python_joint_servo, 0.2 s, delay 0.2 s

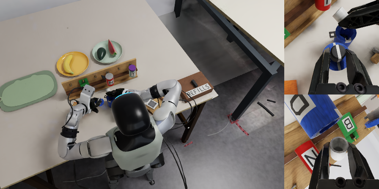R joints -69 -52 93 -21 -58 20 21, 330 13 103, 65 62 -43, -34 75 57, 23. L joints -25 51 -4 -32 -50 70 -24, 296 79 121, 49 -65 -58, -79 -61 1, 22. Camera -331 101 1104, 49 -21 -84, -38 -93 1
right.servo_j([-1.201, -0.899, 1.625, -0.368, -1.018, 0.351, 0.369])
right.gripper.move(0.023)
left.servo_j([-0.438, 0.890, -0.074, -0.555, -0.879, 1.230, -0.419])
left.gripper.move(0.022)

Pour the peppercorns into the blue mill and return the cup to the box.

right.servo_j([-1.210, -0.905, 1.632, -0.363, -1.028, 0.338, 0.370])
right.gripper.move(0.000)
left.gripper.move(0.000)
